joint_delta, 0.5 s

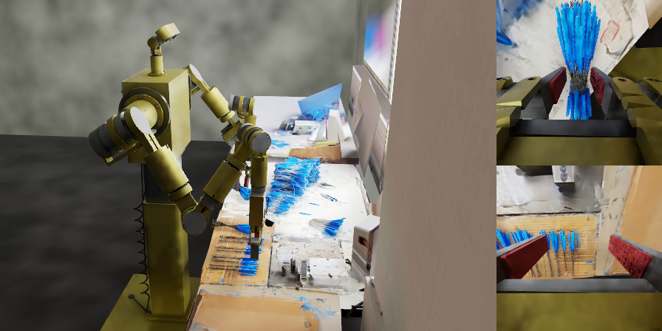R joints -59 83 -107 115 24 -143 -148, 405 -444 88, -2 -1 -100, -2 -100 1, 83. L joints -126 -83 160 -120 -50 114 -41, 286 165 42, -12 -10 -99, -78 -60 16, 36. Camera 524 -1774 851, -10 93 -34, 99 11 0

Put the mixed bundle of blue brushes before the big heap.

L546474468502543541532521
